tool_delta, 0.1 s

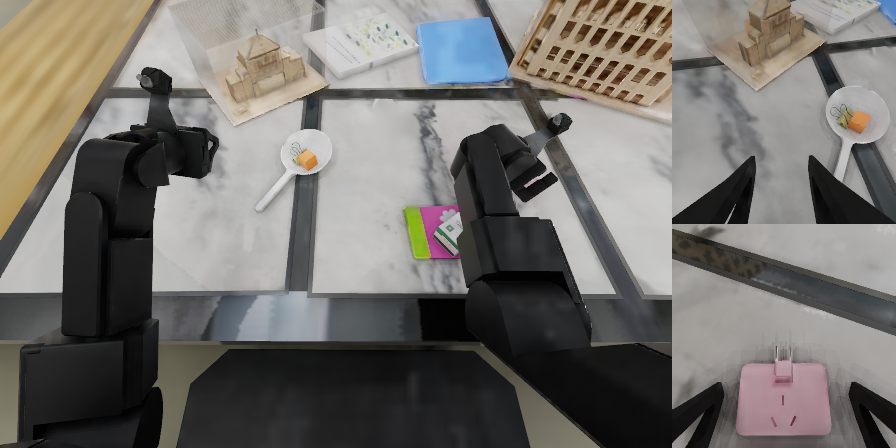R 387 492 414, 65 70 29, 40 1 -92, 97. L -228 362 373, 15 56 81, 98 0 -18, 41. Base. Camera 515, -1 86 50, 100 1 0

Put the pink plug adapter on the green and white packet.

R499500501500499500495 L500500500500500500501 B500500500
